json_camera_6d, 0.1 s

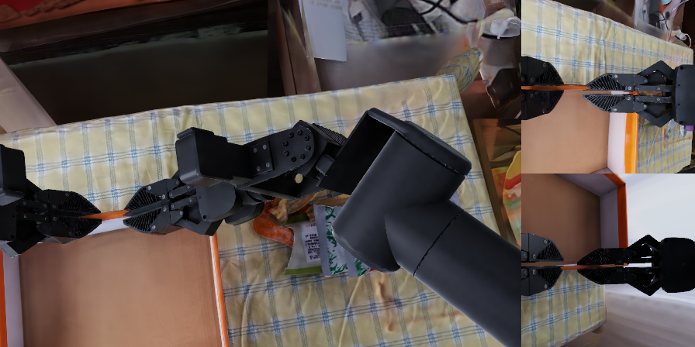R -141 43 863, -81 28 52, -15 -95 28, 6. L -199 52 861, 64 12 76, 16 95 -28, 6. Camera 915, 0 -27 -96
{"right": {"position": [-0.141, 0.043, 0.863], "rotation": [-0.569, -0.152, -0.809, -0.149, -0.948, 0.283], "gripper": 0.006}, "left": {"position": [-0.199, 0.052, 0.861], "rotation": [0.755, -0.300, -0.584, 0.161, 0.947, -0.279], "gripper": 0.006}}

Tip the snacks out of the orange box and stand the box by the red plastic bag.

{"right": {"position": [-0.140, 0.044, 0.868], "rotation": [-0.571, -0.148, -0.807, -0.151, -0.948, 0.280], "gripper": 0.000}, "left": {"position": [-0.199, 0.054, 0.864], "rotation": [0.755, -0.300, -0.583, 0.161, 0.947, -0.279], "gripper": 0.000}}
